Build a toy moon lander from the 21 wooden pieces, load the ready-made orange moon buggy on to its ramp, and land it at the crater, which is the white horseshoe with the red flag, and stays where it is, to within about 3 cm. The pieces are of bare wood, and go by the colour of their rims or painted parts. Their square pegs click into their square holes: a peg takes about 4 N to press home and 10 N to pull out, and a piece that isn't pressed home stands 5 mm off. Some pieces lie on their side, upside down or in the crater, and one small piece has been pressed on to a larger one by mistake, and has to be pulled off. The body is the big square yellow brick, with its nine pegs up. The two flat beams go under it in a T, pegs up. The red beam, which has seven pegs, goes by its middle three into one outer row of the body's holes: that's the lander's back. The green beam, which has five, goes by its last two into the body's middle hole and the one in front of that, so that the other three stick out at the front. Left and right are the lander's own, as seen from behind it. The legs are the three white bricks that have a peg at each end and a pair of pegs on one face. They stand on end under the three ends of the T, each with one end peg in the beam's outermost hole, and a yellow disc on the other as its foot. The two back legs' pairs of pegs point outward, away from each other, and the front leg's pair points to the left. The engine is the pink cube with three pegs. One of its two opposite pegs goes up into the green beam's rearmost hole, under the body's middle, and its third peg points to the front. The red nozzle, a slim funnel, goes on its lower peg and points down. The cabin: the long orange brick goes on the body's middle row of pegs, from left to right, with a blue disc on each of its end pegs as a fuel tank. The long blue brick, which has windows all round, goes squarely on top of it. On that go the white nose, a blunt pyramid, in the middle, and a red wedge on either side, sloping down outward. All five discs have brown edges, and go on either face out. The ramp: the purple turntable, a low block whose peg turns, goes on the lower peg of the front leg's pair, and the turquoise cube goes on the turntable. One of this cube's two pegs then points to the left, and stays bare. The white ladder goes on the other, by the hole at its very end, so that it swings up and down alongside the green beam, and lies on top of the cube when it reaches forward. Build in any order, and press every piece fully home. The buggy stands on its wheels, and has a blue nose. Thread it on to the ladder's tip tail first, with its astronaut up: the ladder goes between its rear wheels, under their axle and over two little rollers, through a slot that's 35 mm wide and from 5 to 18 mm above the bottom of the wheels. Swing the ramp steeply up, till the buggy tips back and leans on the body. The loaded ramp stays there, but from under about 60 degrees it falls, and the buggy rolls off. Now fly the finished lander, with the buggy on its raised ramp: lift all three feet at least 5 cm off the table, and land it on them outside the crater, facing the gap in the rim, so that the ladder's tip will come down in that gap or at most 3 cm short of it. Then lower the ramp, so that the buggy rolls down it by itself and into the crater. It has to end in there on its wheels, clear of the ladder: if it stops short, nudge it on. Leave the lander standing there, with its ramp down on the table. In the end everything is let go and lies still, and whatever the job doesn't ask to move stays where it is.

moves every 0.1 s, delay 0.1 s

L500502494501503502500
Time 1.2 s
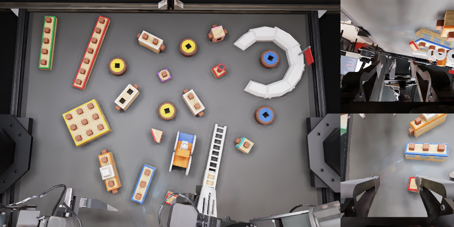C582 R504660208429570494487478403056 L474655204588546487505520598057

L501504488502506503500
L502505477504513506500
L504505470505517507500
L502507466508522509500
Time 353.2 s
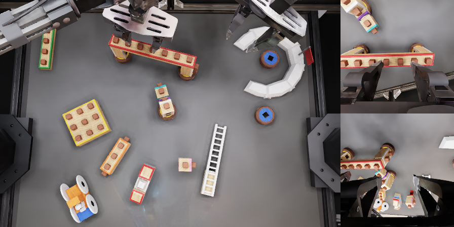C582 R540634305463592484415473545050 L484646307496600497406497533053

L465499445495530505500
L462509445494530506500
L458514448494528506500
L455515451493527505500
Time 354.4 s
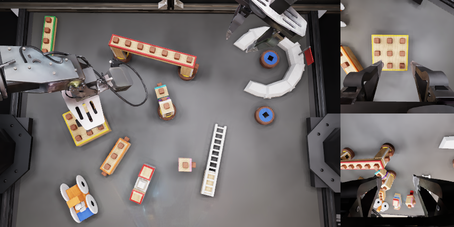C582 R540634305463592484415473545050 L447661270479597489453500588053

L497515495
L497511496499502503500
L498508496498502503500
L498507496498502502500
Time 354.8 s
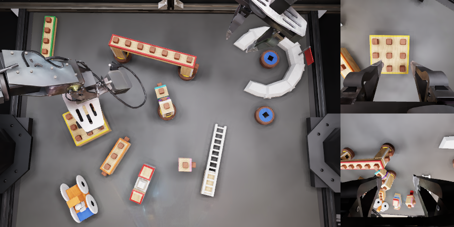C582 R540634305463592484415473545050 L447663270479597489453500588053

L498506496
L498505496
L499505497
L499503498
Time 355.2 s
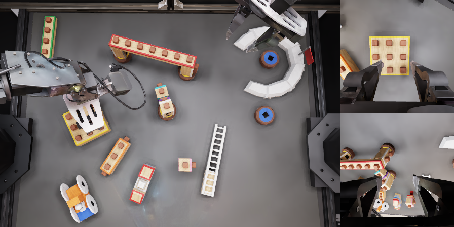C582 R540634305463592484415473545050 L447664269478597488454500589053

L500502498
hold
hold
hold
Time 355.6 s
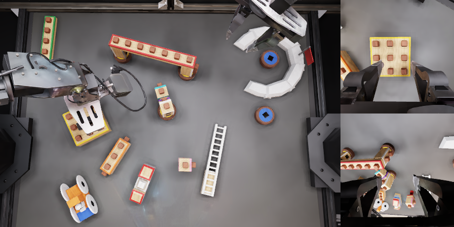C582 R540634305463592484415473545050 L447665269478597488454500589053

hold
L499504500
L498507499
L498508500
L498507500
L498508500
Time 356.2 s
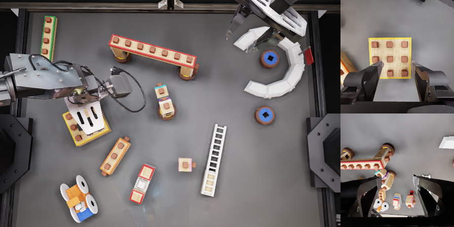C582 R540634305463592484415473545050 L446667269478597488454501589053

L498507499
L498506500
L499505500
L499503500
